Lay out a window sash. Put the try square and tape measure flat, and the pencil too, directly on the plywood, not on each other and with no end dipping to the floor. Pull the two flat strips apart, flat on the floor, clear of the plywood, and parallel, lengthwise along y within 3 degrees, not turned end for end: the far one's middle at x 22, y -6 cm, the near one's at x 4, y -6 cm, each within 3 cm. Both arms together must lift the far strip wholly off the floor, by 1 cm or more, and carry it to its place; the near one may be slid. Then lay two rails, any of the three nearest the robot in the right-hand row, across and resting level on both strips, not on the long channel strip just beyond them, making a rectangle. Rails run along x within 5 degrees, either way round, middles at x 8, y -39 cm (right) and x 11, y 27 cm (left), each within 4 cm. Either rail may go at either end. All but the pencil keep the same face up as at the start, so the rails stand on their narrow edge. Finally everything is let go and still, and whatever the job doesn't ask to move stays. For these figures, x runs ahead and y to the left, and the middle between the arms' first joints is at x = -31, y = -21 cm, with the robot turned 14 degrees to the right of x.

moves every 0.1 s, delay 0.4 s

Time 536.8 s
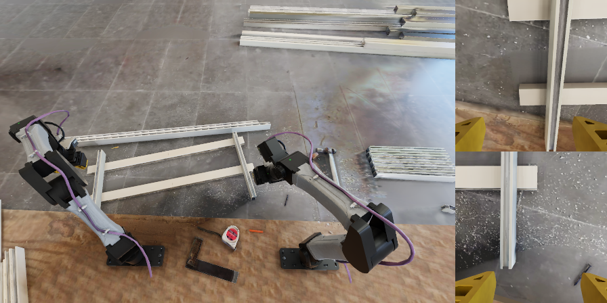C555 R532690354492590542597498523060 L344692362501600498598500521063

hold
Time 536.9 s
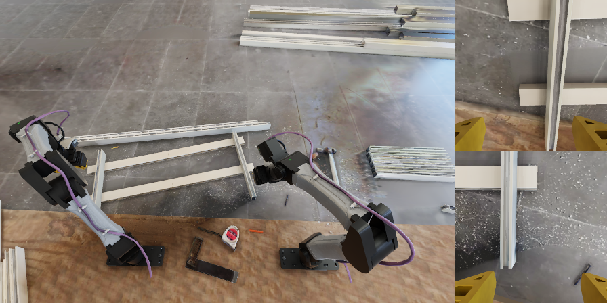C555 R532690354492590542597498523060 L344692362501600498598500521063

done
